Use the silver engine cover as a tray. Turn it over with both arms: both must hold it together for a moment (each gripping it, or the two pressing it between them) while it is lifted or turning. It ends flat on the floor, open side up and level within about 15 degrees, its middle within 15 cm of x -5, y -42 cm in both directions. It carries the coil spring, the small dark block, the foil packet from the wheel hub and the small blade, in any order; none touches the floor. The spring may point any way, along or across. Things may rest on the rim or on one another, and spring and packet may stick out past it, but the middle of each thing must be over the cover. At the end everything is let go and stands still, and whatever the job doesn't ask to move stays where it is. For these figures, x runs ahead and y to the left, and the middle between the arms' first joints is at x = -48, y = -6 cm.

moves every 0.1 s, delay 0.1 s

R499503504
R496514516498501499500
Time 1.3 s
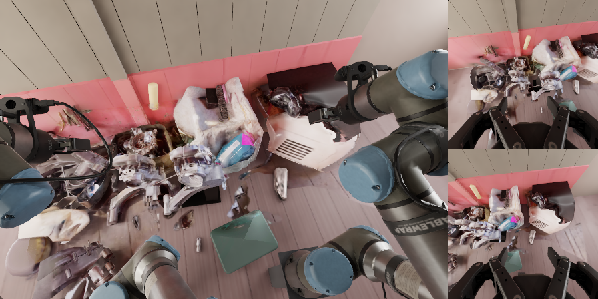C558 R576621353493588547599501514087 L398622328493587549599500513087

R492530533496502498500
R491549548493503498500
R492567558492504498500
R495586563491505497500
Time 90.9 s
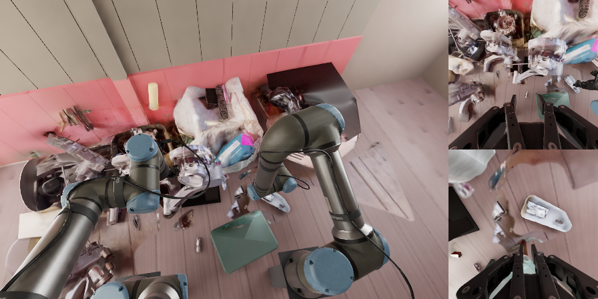C558 R557799360493598480598503482020 L444690334495599516595500531051

R462557496497514500500
R450579488497519499500
R450586479496520499500
R459577475496517499500
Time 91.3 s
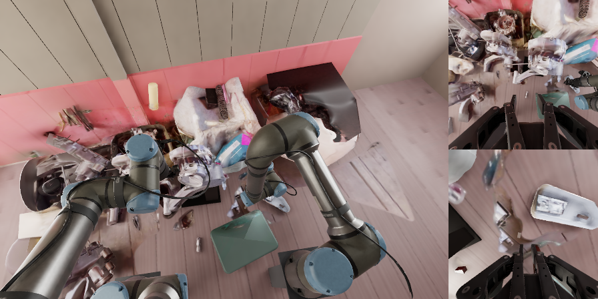C558 R544819359490597479593502465020 L444690334495599516595500531051

R475554479496512500500
R490526488498506500500
R498507495
R501501498
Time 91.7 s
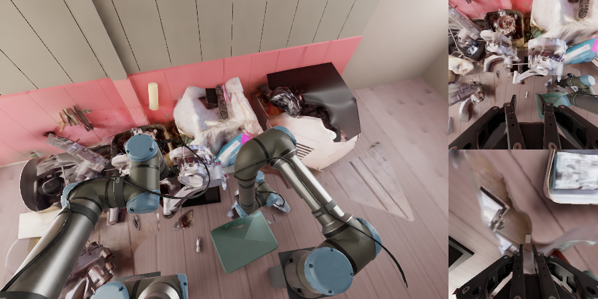C558 R535837353487597478588500452020 L444690334495599516595500531051

R501501499
hold
R501501499
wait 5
R500501499
R501502499
R501503499
R500503500500501500500
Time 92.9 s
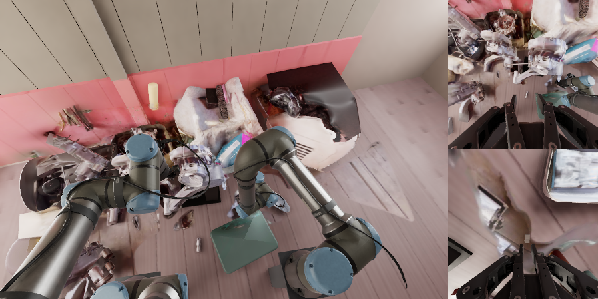C558 R535837352487597477588500452020 L444690334495599516595500531051

R500502500
R500502501
R500502500500501500500
R500503500
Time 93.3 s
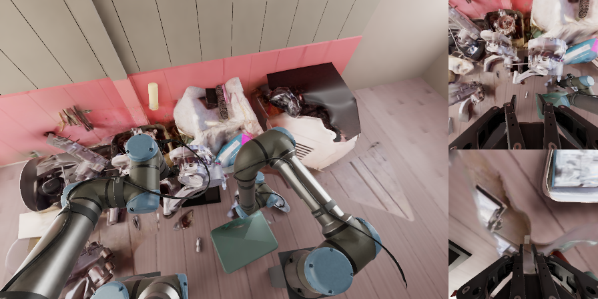C558 R535838352487597477587500451020 L444690334495599516595500531051

R501502500500502500500
R500502500
R500502500
R500503500
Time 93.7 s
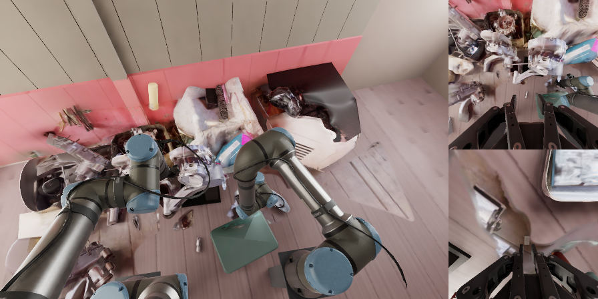C558 R535839352487597478587500450020 L444690334495599516595500531051

R500502501
R500502501
R500502501
hold
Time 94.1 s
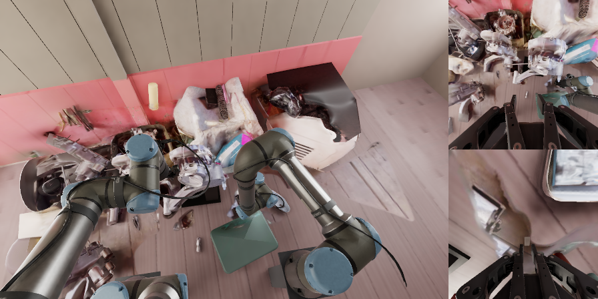C558 R535840352487597478587500450020 L444690334495599516595500531051

R501501500
R501501500
hold
R500501500
R500501500
R500502500
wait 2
